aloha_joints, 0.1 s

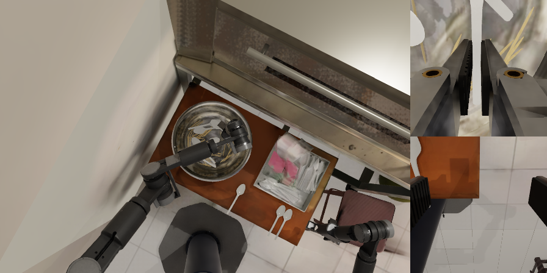R joints -45 71 64 -91 46 134 36, 422 -289 128, -21 0 -98, -1 -100 0, 72. L joints -141 -96 141 -49 -34 90 -118, 624 204 24, 0 0 -100, 98 -22 0, 6. Camera 453 240 1517, 8 3 -100, 46 -89 1
[-2.460, -1.677, 2.464, -0.863, -0.599, 1.576, -2.067, 0.08, -0.784, 1.242, 1.118, -1.588, 0.811, 2.331, 0.623, 0.97]

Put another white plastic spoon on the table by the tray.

[-2.460, -1.674, 2.465, -0.877, -0.597, 1.583, -2.078, 0.08, -0.784, 1.242, 1.118, -1.588, 0.811, 2.331, 0.623, 1.00]
